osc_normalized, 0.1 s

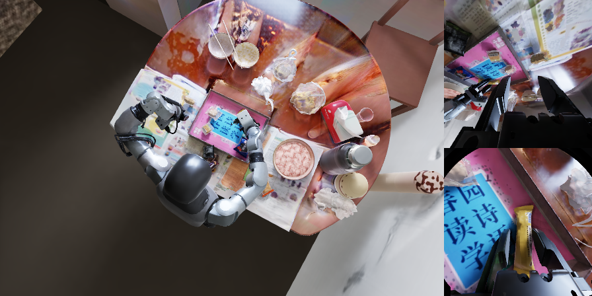R 384 -7 23, 37 50 -78, 89 -44 13, 35. L 243 215 157, 32 -7 -94, 35 94 5, 46. Camera 87 -80 1320, 10 7 -99, 56 -83 0

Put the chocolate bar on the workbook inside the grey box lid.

[0.003, -0.004, 0.052, 0.000, 0.000, 0.000, 0.12, 0.000, 0.000, 0.000, 0.000, 0.000, 0.000, -0.10]
